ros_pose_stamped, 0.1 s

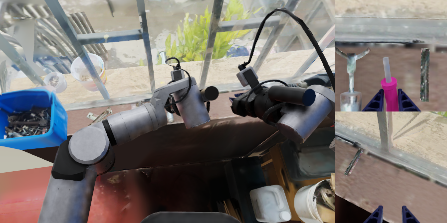R 499 -204 146, 56 36 -75, 53 -85 0, 21. L 520 -37 46, 44 4 -90, 17 -98 4, 16. Camera 151 0 850, 39 2 -92, 0 -100 -2
right_pose: {position: {x: 0.4989, y: -0.2042, z: 0.1459}, orientation: {x: -0.898, y: -0.258, z: -0.343, w: 0.100}}
right_gripper: {position: 0.0208}
left_pose: {position: {x: 0.5198, y: -0.0369, z: 0.0463}, orientation: {x: -0.970, y: -0.089, z: -0.226, w: 0.001}}
left_gripper: {position: 0.0161}

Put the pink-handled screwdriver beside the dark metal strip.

right_pose: {position: {x: 0.4989, y: -0.2042, z: 0.1459}, orientation: {x: -0.898, y: -0.258, z: -0.342, w: 0.100}}
right_gripper: {position: 0.0217}
left_pose: {position: {x: 0.5243, y: -0.0403, z: 0.0419}, orientation: {x: -0.971, y: -0.065, z: -0.231, w: 0.008}}
left_gripper: {position: 0.0130}
